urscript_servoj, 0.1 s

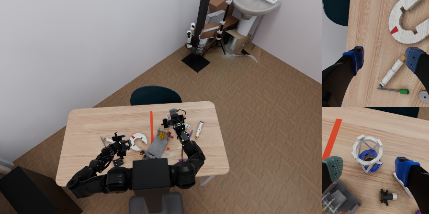R joints 39 30 -38 67 39 -7 -31, 437 -144 144, 69 14 -71, 20 -98 1, 73. L joints -4 -68 29 114 -3 -19 17, 279 167 185, 64 -34 -69, -76 -16 -63, 59. Camera -162 -38 1334, 50 -3 -86, -8 -100 -1
servoj([0.6826, 0.5209, -0.6650, 1.1761, 0.6760, -0.1299, -0.5368]) # right
rq_move(59) # right
servoj([-0.0680, -1.1903, 0.5124, 1.9924, -0.0574, -0.3363, 0.2999]) # left
rq_move(97) # left

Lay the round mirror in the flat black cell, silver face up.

rq_move(57) # right
servoj([-0.0234, -1.2122, 0.4650, 2.0349, -0.2094, -0.2884, 0.4251]) # left
rq_move(94) # left
